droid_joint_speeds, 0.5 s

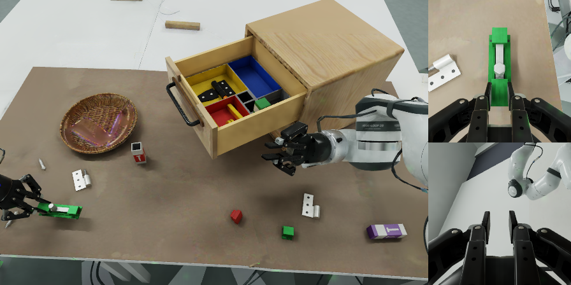R joints 25 5 -28 -138 88 56 -20, 355 -110 324, -36 85 38, -56 13 -82, 25. L joints -14 -26 52 -151 -6 115 130, 299 510 71, 1 -51 -86, -100 5 -4, 25. Camera -2 -3 862, 57 3 -82, 5 -100 0

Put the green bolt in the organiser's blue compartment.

[0.00, 0.00, 0.00, 0.00, 0.00, 0.00, 0.00, 0.72, 0.00, 0.00, 0.00, 0.00, 0.00, 0.00, 0.00, 0.85]
